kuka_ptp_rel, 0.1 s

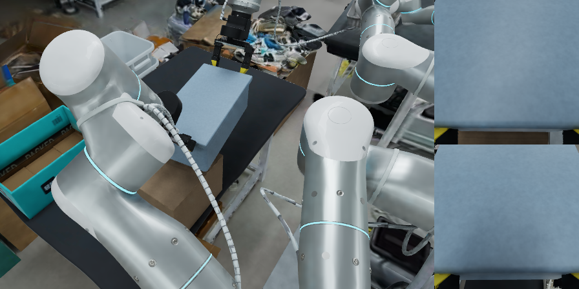R joints -10 74 30 129 -47 9 53, 624 -56 330, -8 49 -87, 99 16 0, 85. L joints 81 112 -25 120 58 -11 -26, 562 289 326, 8 -48 -87, -99 -17 1, 85. Camera 161 677 917, 38 -56 -74, -82 -57 0

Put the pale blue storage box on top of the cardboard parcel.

R: PTP_REL {A1 -0.28, A2 -0.70, A3 -0.05, A4 0.01, A5 -0.33, A6 0.51, A7 0.52}
L: PTP_REL {A1 -0.79, A2 -0.22, A3 -0.65, A4 -0.63, A5 0.43, A6 -0.90, A7 0.28}
